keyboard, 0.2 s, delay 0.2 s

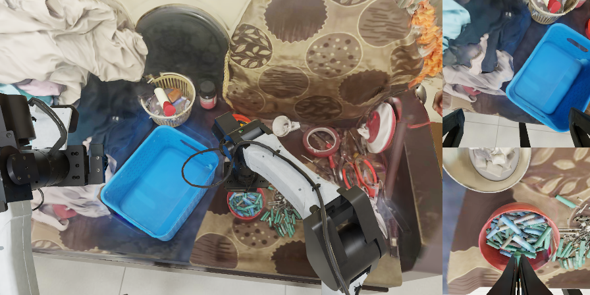R 48 775 275, 3 100 -4, 100 -3 0, 5. L -278 542 245, -1 88 48, 100 0 3, 98. Camera 858, -1 89 45, 100 2 0

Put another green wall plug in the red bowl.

R> a2 f6 x5
